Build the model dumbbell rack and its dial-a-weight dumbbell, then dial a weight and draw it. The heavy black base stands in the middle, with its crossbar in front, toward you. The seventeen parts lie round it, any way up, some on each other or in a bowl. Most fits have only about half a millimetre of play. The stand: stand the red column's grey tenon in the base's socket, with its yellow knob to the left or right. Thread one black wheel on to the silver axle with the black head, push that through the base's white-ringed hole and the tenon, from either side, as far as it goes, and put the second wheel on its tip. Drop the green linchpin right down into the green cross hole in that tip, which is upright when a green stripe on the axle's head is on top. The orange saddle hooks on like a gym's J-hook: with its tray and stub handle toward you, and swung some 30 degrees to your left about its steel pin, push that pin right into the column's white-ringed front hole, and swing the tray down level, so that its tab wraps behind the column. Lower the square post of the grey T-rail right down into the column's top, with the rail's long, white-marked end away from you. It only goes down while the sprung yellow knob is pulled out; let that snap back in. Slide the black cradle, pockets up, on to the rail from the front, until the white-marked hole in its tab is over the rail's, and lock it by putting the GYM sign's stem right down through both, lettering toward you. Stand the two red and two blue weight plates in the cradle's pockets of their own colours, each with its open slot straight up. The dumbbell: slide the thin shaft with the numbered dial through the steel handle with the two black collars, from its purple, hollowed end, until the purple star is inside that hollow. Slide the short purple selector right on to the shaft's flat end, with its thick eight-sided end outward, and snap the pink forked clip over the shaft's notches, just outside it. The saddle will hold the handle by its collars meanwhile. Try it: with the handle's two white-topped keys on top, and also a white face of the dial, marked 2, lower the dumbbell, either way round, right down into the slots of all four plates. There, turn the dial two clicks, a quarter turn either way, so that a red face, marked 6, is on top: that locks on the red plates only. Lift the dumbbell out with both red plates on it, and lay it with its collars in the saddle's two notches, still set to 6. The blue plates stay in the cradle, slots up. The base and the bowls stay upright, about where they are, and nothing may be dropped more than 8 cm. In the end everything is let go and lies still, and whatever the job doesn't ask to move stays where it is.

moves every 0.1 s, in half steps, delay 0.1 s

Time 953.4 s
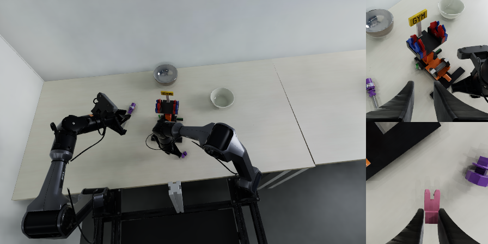C562 R477739337501600496577497437014 L441677353552564556570505428021

R443512498502510506490
R441512498502510506490
R446512496502508506490
R454508499502508504490
R468502500502506504490
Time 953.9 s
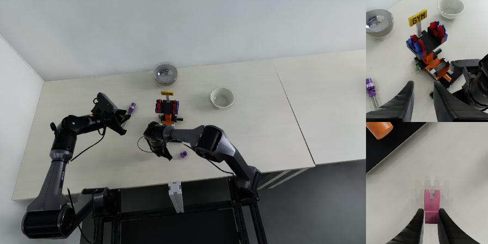C562 R467743336499600497574499433014 L441677353552564556570505428021

R481506501
R492510501
R494514502
R494514502
R498514501
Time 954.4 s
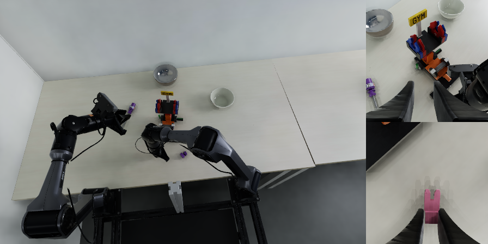C562 R464745336498600498573500432014 L441677353552565556570505428021

R500514500
R502516499
R502510499
R501506497
hold
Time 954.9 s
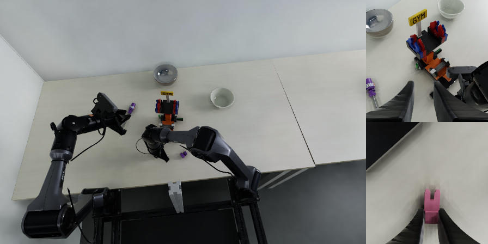C562 R464748336497600498573501432014 L441677353552565556570505428021

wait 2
R502500499499502498514 L494512526488496503500
R502500499499500498510 L487526553478492505500
R500500500500500500507 L481532564473490507500
L480542567471488510526
L481546564472488511526
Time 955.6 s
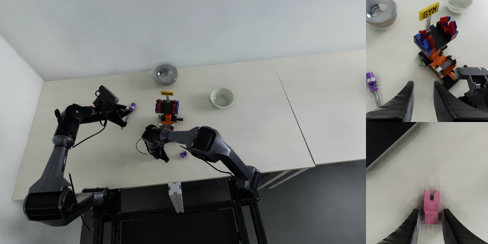C562 R464748336498600498573500431024 L438681362549571550572499431026

L480550567470488512514
L485536543480492508500
R501484502 L486538540482492509500
R503472501500502500500 L486544545480490510500
R503460501 L482554557477488514500
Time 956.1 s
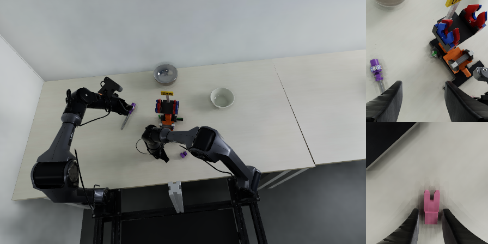C562 R464748336498600498573500431024 L435691375541582539578492437046

R503460501 L485542543482490509500
R501456502 L484546539483490511500
R499454503 L483550542483490511500
R501450502 L482560551480488515500
R501458502 L485548537486490512500
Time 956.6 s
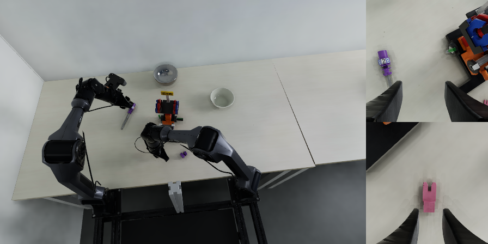C562 R464742336498600498573500431024 L432701384533589531582489444046

R501470502 L486550534486490512500
R501482502 L485554537486488514500
R501486502 L481564544483486516500
R499486503 L485550532486490514500
R499488503 L484552528488490513500
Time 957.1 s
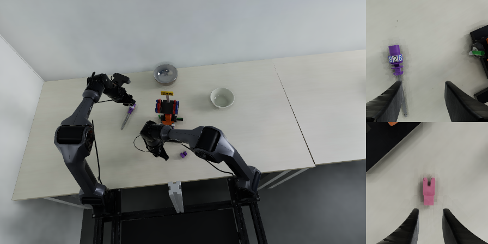C562 R464739336498600498573500431024 L428713392524595522587489453046

R499492503 L484556530489490515500
R501496502 L482564535487488516500
L485552528491490515500
L487544521492492512500
L489536515494492511500
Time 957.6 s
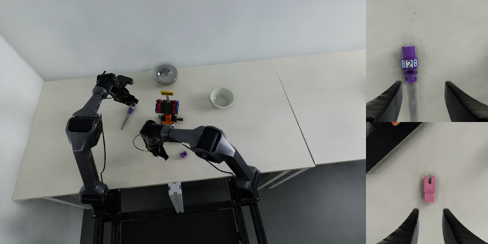C562 R464738336497600498573500431024 L425726399515598515591493460046

L489532515494494511500
L492528512496494510500
L493522509497496510500
L495516509499496509500
L495512509499498507500
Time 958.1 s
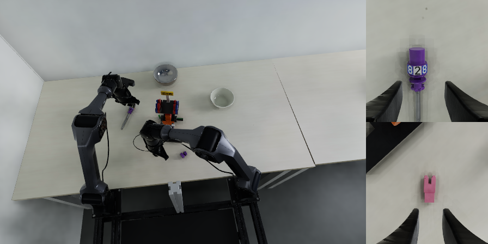C562 R464738336497600498573500431024 L424734401509599511593495465046

L495510509499498507500
L495510509499498507500
L494510507499498507500
L496506506500498506500
hold
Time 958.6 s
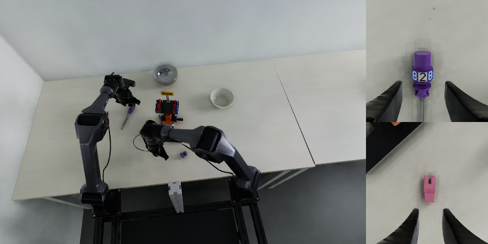C562 R464738336497600498573500431024 L423737402506599510594497467046

L499496503
L501494502
L501494502
L501494502
L499494503
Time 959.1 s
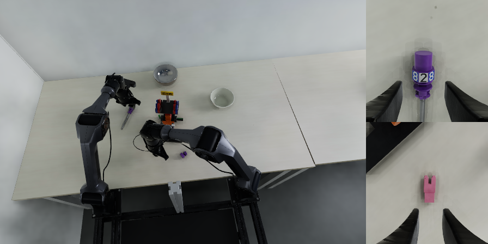C562 R464738336497600498573500431024 L423738402505599509594498467046

L498494501
L499494503
L501496502
L501496502
L501496502
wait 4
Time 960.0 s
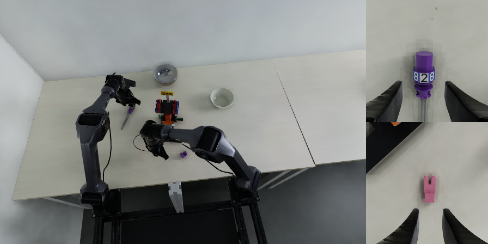C562 R464738336497600498572500431024 L422737402504599510594499467046

hold
L500512500
L500522500
L502534499
L502542499
L502540499
L500540500
L499540498
L499538498
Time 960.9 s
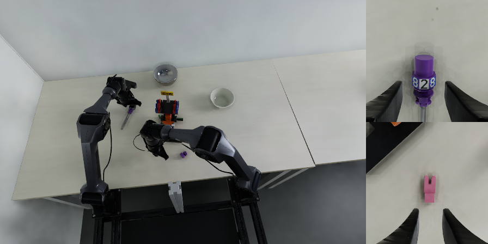C562 R464738336497600498572500431024 L423741403504599511594499467046

L501532497
L501532497
L499534498
L499538498
L498536496
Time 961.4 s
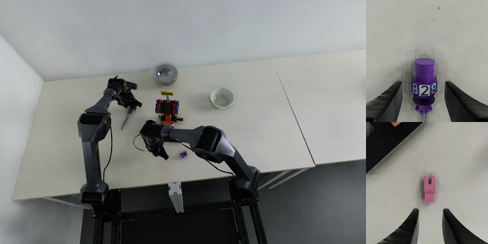C562 R464738336497600498572500431024 L423744403504599511594500467046

L500530496
L500524496
L500520496
L500520496
L500520496
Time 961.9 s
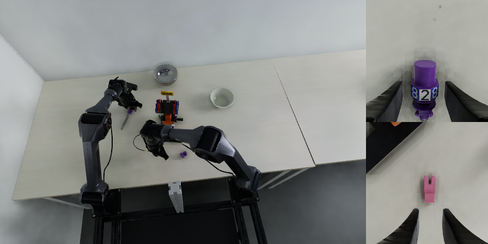C562 R464738336497600498572500431024 L423746403504599511594500467046

L500518496
L499510498
L500504500
hold
L500500500500500500460
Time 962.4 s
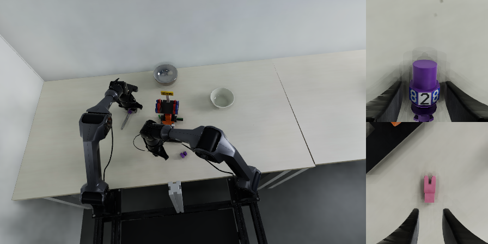C562 R464738336497600498572500431024 L423748403504599510594499467046

L500500500500500500460
L500500500500500500468
L500498500500500500473
L500500500500500500473
L500500500500500500473
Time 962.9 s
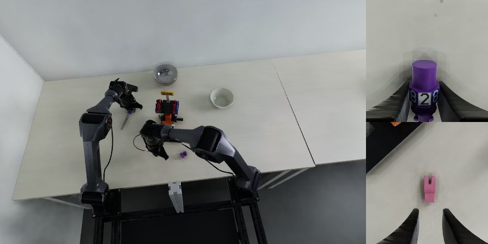C562 R464738336497600498572500431024 L423748403504599510594499467028

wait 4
R526486500 L500488500
R553472498501498497500 L500478500
R575464497 L500470500
R558476498 L500470500
R558478509 L499462503
R562476520503496501500 L499456503
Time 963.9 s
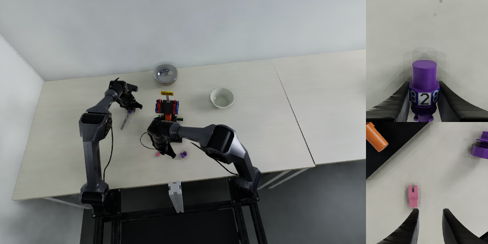C562 R473731336498600498572500430024 L423747403504599509594499467028

R573470526503496503500 L499452503
R557478522503496503500 L499458503
R554480526504494505500 L511450485504506498490
R559480532507494506500 L523440467506514500490
R567474537507494506500 L535432453506522500490
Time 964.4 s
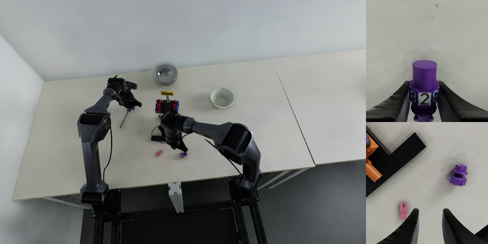C562 R486725341496600500572503431024 L423741401504599510594499466028

R552482531506494504500 L531446466506520500490
R552482531509494505500 L532452463508522499490
R559482532509494507500 L534452456508522499490
R570478538511494506500 L538448445508526499490
R554484532509494505500 L533456460507520497490
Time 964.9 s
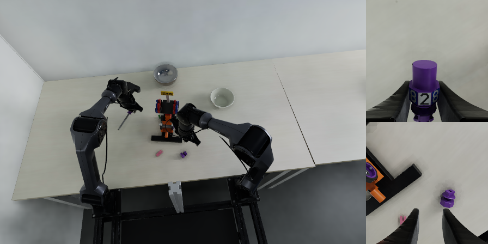C562 R499719348492600505573509432024 L429732392505599511588501452028

R553484530510494504500 L531462459509522496490
R559482532512494504500 L531466455509522496490
R569478537515494505500 L536464444509526496490
R555484529512494504500 L530470457507522497490
R556484527514494503500 L530474457507522497490
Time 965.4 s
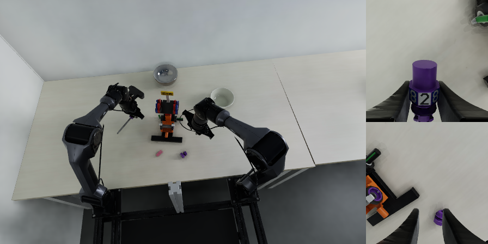C562 R513713356487598513574518435024 L436725380508599514577502437028

R563484526515494500500 L529478454508524499490
R573480531518494501500 L532480446508526499490
R557486524515494500500 L526482459506522498490
R559486521516494498500 L525486460506522498490
R564484519518494497500 L526490457507524497490
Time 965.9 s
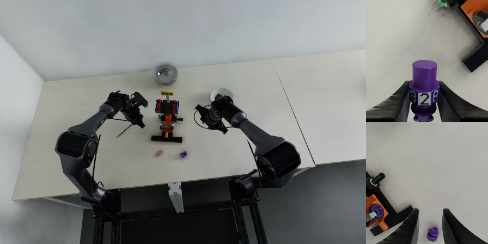C562 R524709360486597521574524438024 L440723371510598515567504426028

R576480523520494496500 L528492447507526497490
R560484519517494495500 L525492460506520498490
R561484516517494493500 L523496460506522498490
R568482513518494492500 L522500459506524498490
R581480512522496491500 L523504452506528500490
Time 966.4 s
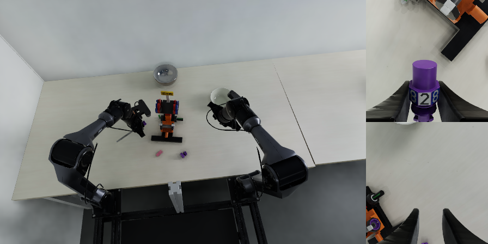C562 R538704363488594532576530442024 L444723362513598515554506416028

R560484510518496492500 L520502464504522498490
R561484505517496489500 L520504464504522498490
R568482502518496486500 L519508462504522498490
R581478501521496483500 L520514455503526501490
R564484502518496486500 L518510465502520499490
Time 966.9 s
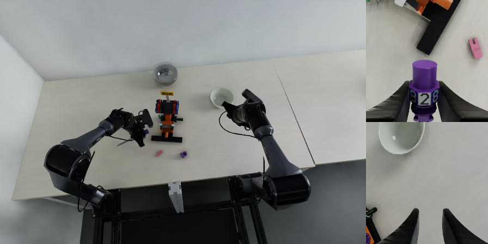C562 R553699364494590543578531446024 L447726352514598514538508408028

R562484498517496484500 L515514463502522499490
R568482492518498480500 L515518462500524500490
R577478488521498476500 L516524455500526500490
R562482492516498481500 L514518466500520500490
R561484486514498477500 L512522465498520501490
